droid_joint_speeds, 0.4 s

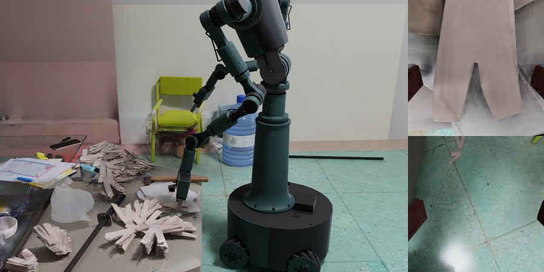R joints 119 -89 73 75 -9 -51 -157, 576 -406 195, 52 -1 -85, -2 -100 0, 86. L joints -83 -100 96 -80 24 42 -36, 348 406 32, 18 7 -98, 35 -94 0, 81. Base. Head 32 64. Camera -309 1950 942, 31 -89 -34, -94 -33 0

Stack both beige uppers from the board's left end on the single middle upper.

[0.00, 0.00, 0.00, 0.00, 0.00, 0.00, 0.00, 0.00, -0.04, 0.00, -0.01, 0.11, 0.01, -0.06, -0.03, 0.07, 0.000, 0.000, 0.000, 0.00, 0.00]
